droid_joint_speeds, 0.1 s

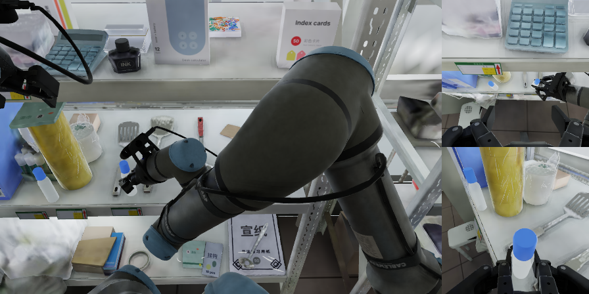R joints -33 -126 -112 17 93 -3, 499 259 553, 38 66 -64, 87 -50 0, 31. L joints -45 -53 -110 -85 73 40, 370 343 903, 49 3 -87, 3 -100 -2, 87. Camera -112 1 1228, 74 -2 -67, -2 -100 0

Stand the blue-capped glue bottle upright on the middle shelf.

[0.00, -0.03, 0.00, 0.02, 0.00, 0.00, 1.00, 0.00, 0.00, 0.00, 0.00, 0.00, 0.00, 0.00]
